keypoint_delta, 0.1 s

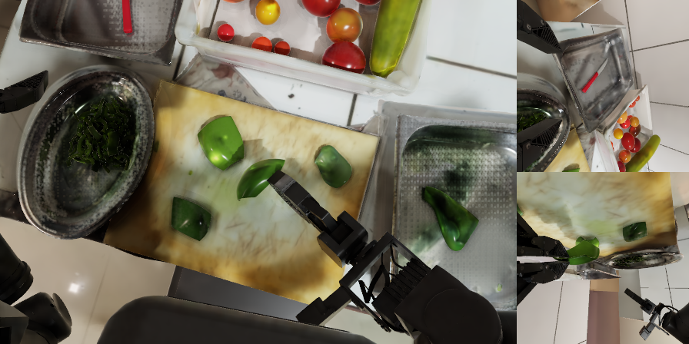R 33 665 115, -66 29 70, -20 -96 21, 6. L -367 636 317, 50 58 65, 80 -1 -60, 103. Camera 770, 0 98 19, 100 0 0

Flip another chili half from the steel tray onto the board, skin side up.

R498529496496492500498501497
